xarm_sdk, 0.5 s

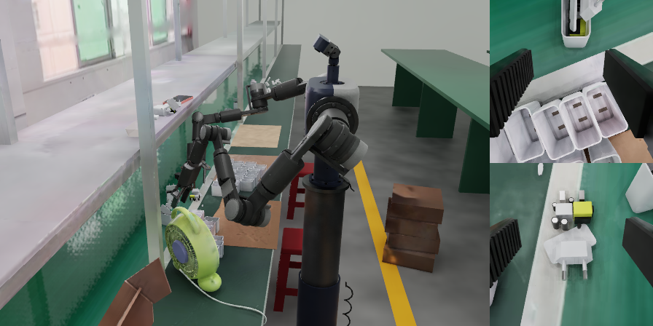R 585 -189 64, -9 63 -77, 99 14 0, 72. L 570 136 115, 38 -14 -91, -37 -93 -1, 52. Camera 84 1706 874, 13 -93 -34, -99 -14 0
right.set_servo_cartesian([585.4, -189.2, 64.2, 180.0, -39.5, 98.2])
right.set_gripper_position(820)
left.set_servo_cartesian([569.5, 136.3, 115.0, -179.4, -23.9, -21.9])
left.set_gripper_position(592)

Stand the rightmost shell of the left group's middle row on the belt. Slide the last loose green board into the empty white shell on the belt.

right.set_servo_cartesian([585.3, -189.1, 64.2, 179.9, -39.5, 98.3])
right.set_gripper_position(840)
left.set_servo_cartesian([494.0, 126.6, 103.3, -180.9, -14.4, -11.0])
left.set_gripper_position(619)
